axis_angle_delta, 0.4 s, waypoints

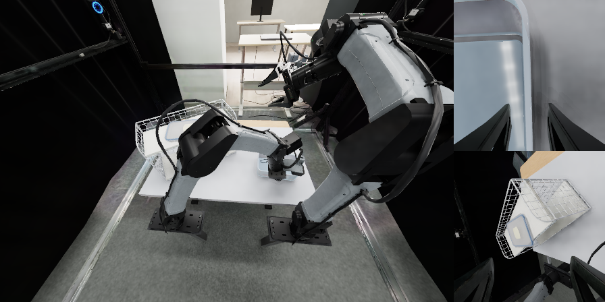R 355 -93 349, 27 77 -59, -19 -56 -81, 78. L 214 -193 36, 3 -36 -93, -99 11 -8, 39. Camera -90 7 570, 63 7 -77, 8 -100 -3

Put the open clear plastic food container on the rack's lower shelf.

right position: -0.4 -2.4 1.0; rotation: 0.54 -0.09 -0.84 4.9; gripper: 7.9
left position: 0.2 -0.1 0.0; rotation: -0.65 0.01 0.76 1.4; gripper: 4.0
